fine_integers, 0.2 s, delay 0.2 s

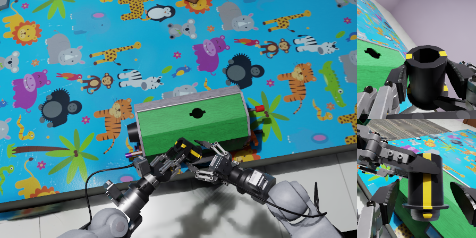R 401 -2 541, 66 66 -36, 74 -65 16, 66. L 419 12 543, 60 -80 -1, -51 -39 77, 44. Camera 105 84 1605, 35 -6 -93, -17 -99 0
40138,-163,54070,-20731,-10853,-15300,6588,41858,1185,54308,16780,-425,10299,4383

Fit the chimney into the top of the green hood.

37332,-5204,55452,-21383,-10435,-15008,6588,42341,938,54200,17104,-368,10659,0
